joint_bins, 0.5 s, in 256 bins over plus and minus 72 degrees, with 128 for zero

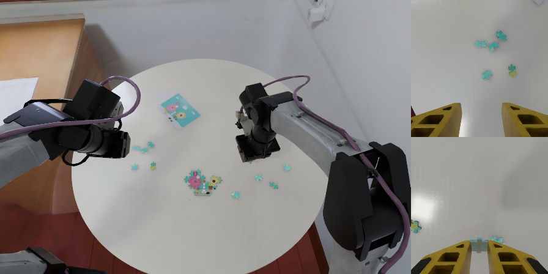R joints 26 116 92 -59 -2 3, 368 -129 69, 9 8 -99, 38 -92 -4, 14. L joints -22 77 66 -54 -12 -22, 301 223 167, 46 3 -89, 5 -100 -1, 33. Camera -14 -44 704, 56 7 -82, 12 -99 0

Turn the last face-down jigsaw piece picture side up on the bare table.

108 104 77 207 101 105 24 128 128 128 128 128 128 90
